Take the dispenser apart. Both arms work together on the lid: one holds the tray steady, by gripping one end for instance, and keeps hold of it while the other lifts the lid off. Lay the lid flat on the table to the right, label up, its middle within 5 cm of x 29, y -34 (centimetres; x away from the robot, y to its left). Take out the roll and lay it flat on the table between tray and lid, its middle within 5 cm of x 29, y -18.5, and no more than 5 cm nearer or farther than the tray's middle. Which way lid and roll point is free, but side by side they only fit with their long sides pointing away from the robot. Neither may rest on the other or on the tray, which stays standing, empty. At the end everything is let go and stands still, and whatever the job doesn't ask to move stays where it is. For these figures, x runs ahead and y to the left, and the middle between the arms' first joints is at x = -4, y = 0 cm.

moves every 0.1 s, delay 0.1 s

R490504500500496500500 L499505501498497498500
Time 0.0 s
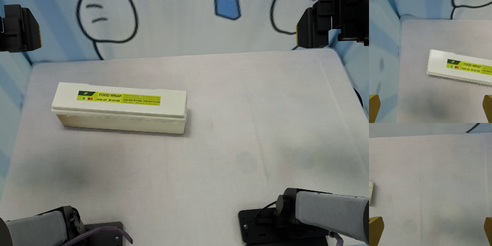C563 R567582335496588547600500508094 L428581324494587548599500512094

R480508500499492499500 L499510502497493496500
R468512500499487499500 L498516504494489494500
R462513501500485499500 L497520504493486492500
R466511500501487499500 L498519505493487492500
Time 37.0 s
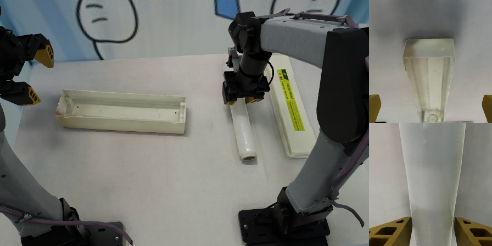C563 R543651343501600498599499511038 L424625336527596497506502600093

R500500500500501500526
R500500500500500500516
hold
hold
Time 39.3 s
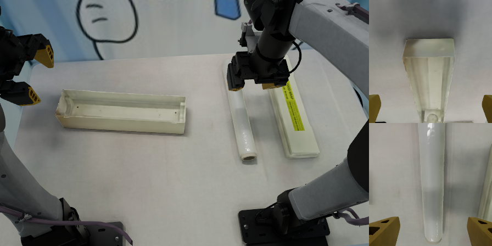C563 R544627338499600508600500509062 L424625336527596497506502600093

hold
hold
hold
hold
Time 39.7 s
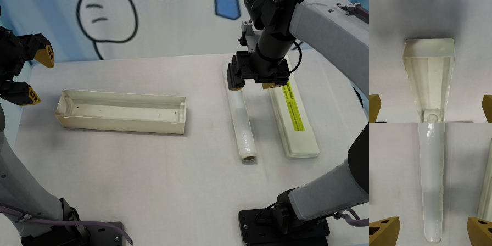C563 R544626338499600509600500509062 L424625336527596497506502600093

hold
hold
hold
hold
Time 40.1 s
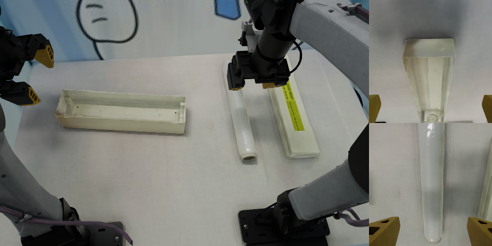C563 R544626338499600509600500509062 L424625336527596497506502600093

hold
hold
hold
hold
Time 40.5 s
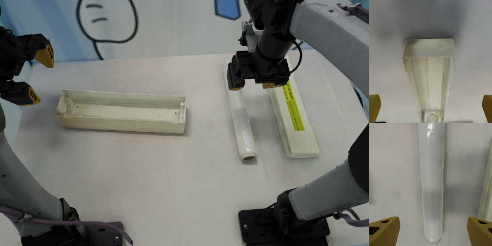C563 R544626338499600509600500509062 L424625336527596497506502600093

done
